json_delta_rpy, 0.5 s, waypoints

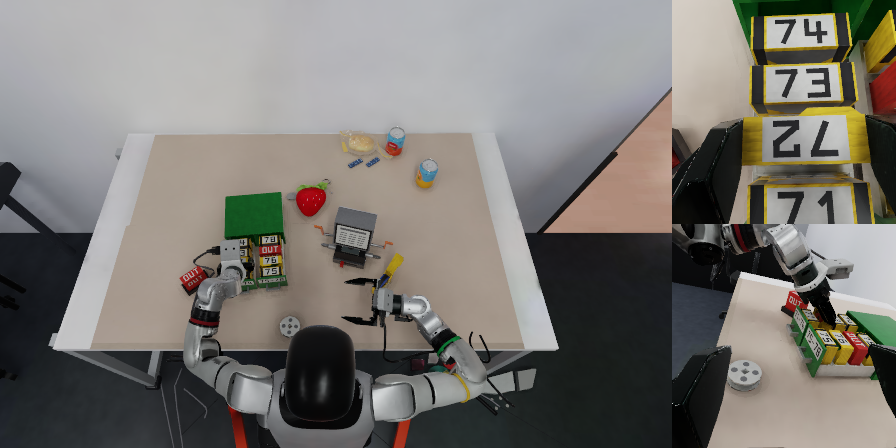R 230 -45 176, 6 100 -4, 97 -5 25, 79. L 362 262 76, 70 12 -71, 16 -99 -1, 62. Camera -108 -15 1107, 51 1 -86, 5 -100 2

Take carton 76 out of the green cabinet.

{"right": {"position": {"x": 0.8, "y": 0.3, "z": -0.3}, "rotation": {"roll": 0.5, "pitch": 0.0, "yaw": 0.5}}, "left": {"position": {"x": 0.3, "y": -0.6, "z": -8.9}, "rotation": {"roll": -0.1, "pitch": 0.2, "yaw": -0.1}, "grip": 0.88}}
